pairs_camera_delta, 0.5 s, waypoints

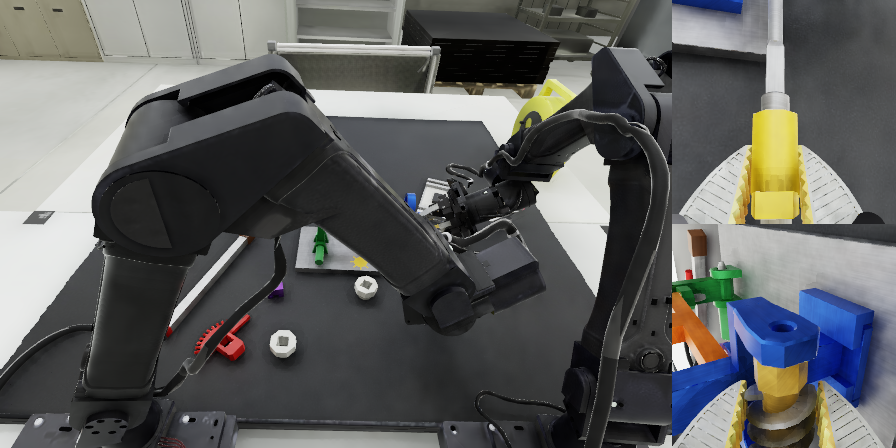R 166 5 687, -88 35 32, 47 67 57, 27. L 157 105 571, 18 8 98, 97 -15 -17, 18. Camera 522, 4 -76 -65

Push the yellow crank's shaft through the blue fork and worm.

R: position x=+1 y=+0 z=+1 rotation rx=-0.3 ry=+0.0 rz=+0.1 grip=-27 | L: position x=+0 y=-5 z=+8 rotation rx=+0.5 ry=+0.1 rz=-0.2 grip=-18
